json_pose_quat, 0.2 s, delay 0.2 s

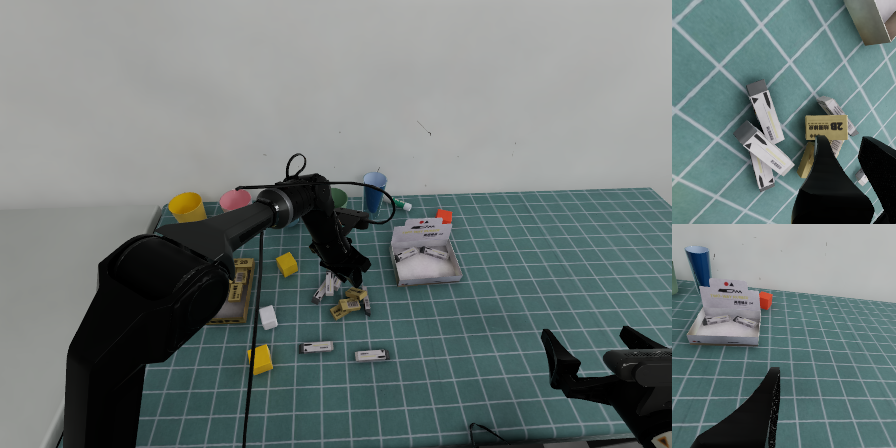R 177 -318 177, 93 -10 -35, -5 -99 15, 100. L 353 5 66, -18 -37 -91, -61 -68 40, 29. Camera 25 49 603, 66 -3 -75, -3 -100 1
{"right": {"position": [0.177, -0.318, 0.177], "rotation": [0.075, 0.821, 0.022, 0.565], "gripper": 0.100}, "left": {"position": [0.353, 0.005, 0.066], "rotation": [0.210, 0.916, -0.340, -0.021], "gripper": 0.029}}

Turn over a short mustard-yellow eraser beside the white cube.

{"right": {"position": [0.177, -0.318, 0.178]}, "left": {"position": [0.349, -0.002, 0.043], "rotation": [0.200, 0.921, -0.331, -0.039], "gripper": 0.055}}
